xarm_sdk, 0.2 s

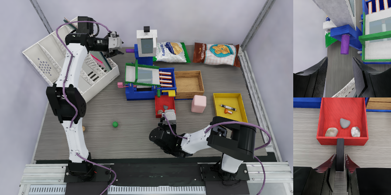R 237 -56 41, 93 2 -36, 3 -100 2, 14. L 514 147 270, 27 -86 -42, -86 -3 -50, 44. Camera -140 21 964, 49 2 -87, -1 -100 -2
right.set_servo_cartesian([237.2, -56.5, 40.8, 177.3, -68.7, 4.3])
right.set_gripper_position(137)
left.set_servo_cartesian([514.3, 147.0, 269.8, -130.1, -49.1, -130.0])
left.set_gripper_position(430)

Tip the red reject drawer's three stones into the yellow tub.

right.set_servo_cartesian([199.3, -53.7, 53.6, 180.4, -69.6, -0.4])
right.set_gripper_position(0)
left.set_servo_cartesian([514.6, 146.9, 270.5, -129.8, -48.9, -130.1])
left.set_gripper_position(449)
